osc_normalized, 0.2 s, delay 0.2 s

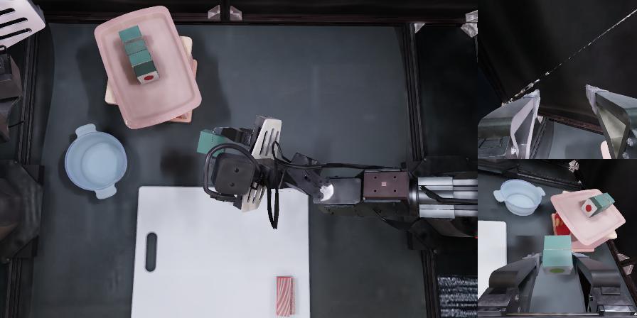R 107 13 158, 42 69 -59, 90 -23 37, 36. L 290 317 330, 92 33 -23, 33 -94 -1, 51. Camera 2 -2 728, 14 -4 -99, -1 -100 4

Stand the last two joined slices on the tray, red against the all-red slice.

[0.033, 0.027, 0.005, 0.017, 0.018, -0.070, 1.00, 0.000, 0.000, 0.000, 0.000, 0.000, 0.000, -0.73]
